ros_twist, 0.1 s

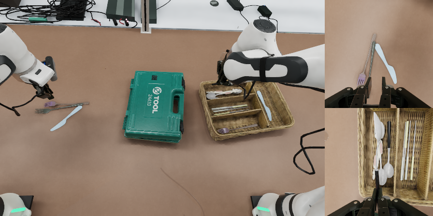R 523 -302 143, 3 5 -100, -96 -27 -4, 6. L 427 419 154, -7 -10 -99, -92 -38 11, 25. Camera -2 2 903, 45 -5 -89, 0 -100 6

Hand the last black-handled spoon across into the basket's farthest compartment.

right_twist: {linear: {x: 0.013, y: -0.031, z: -0.022}, angular: {x: -0.10, y: 0.06, z: -0.21}}
right_gripper: {position: 0.000}
left_twist: {linear: {x: 0.014, y: 0.162, z: -0.064}, angular: {x: 0.23, y: -0.22, z: -0.56}}
left_gripper: {position: 0.024}
